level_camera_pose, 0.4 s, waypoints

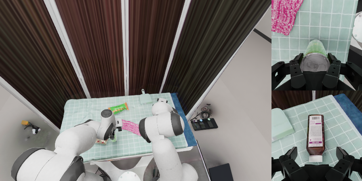R 264 1070 674, 18 81 56, 95 -1 -30, 85. L -161 1032 395, 0 100 -1, 18 -1 -98, 53. Camera 1161, 2 77 64, 100 -2 0
R566768419518581556595499470085 L460758349500600499518499402053

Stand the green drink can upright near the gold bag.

R566768419518581556595500470085 L460758349500600500518500402013
